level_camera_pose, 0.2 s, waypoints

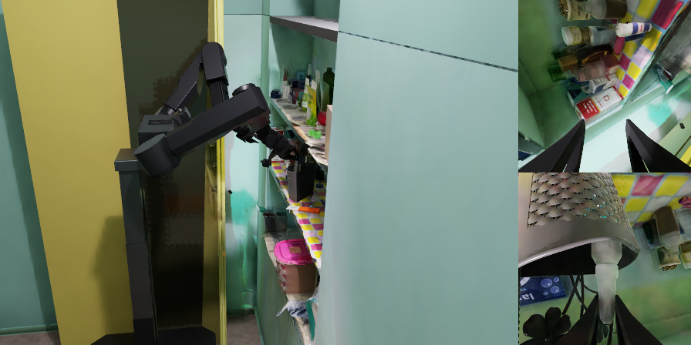R 149 591 1797, 72 62 31, -28 -16 95, 15. L 1 562 1980, 63 57 53, -53 81 -25, 40. Camera 758, 0 34 94, 100 0 0
R537648699572562531472484595015 L500641745563557553447581475040

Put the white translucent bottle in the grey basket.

R539652700571563530473485595000 L500641745563557553447581475041
